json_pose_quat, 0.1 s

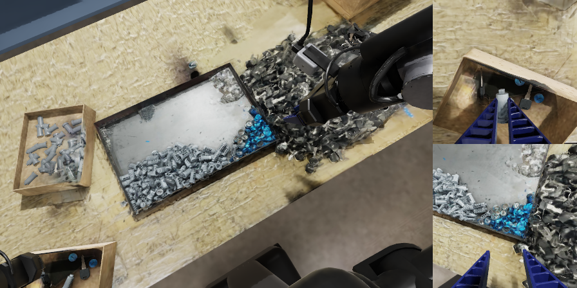R 359 -263 202, 36 32 -88, 28 -93 -23, 40. L 356 377 103, 18 0 -98, 0 -100 0, 13. Camera 235 3 757, 25 -15 -96, -50 -87 1
{"right": {"position": [0.359, -0.263, 0.202], "rotation": [0.145, -0.962, -0.113, -0.203], "gripper": 0.040}, "left": {"position": [0.356, 0.377, 0.103], "rotation": [0.000, 0.996, -0.002, 0.088], "gripper": 0.013}}

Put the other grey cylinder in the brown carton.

{"right": {"rotation": [0.144, -0.962, -0.113, -0.204]}, "left": {"position": [0.361, 0.378, 0.040], "rotation": [-0.002, 0.996, 0.001, 0.090], "gripper": 0.000}}
